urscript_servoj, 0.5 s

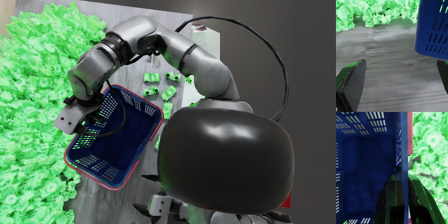R joints -83 -46 43 -6 60 81 27, 310 -36 174, 20 44 -87, 92 -40 0, 8. L joints 55 14 -5 -43 -5 -4 -4, 156 146 88, 94 -13 -33, -13 -99 0, 80. Camera 90 6 733, 2 -17 -99, -99 -12 0
servoj([-1.4407, -0.8114, 0.7587, -0.1017, 1.0460, 1.4162, 0.4661]) # right
rq_move(230) # right
servoj([0.9649, 0.2370, -0.0946, -0.7589, -0.0786, -0.0615, -0.0769]) # left
rq_move(0) # left

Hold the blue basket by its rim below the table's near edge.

servoj([-1.2229, -1.1135, 0.5584, -0.3017, 1.1864, 1.4477, 0.4164]) # right
rq_move(255) # right
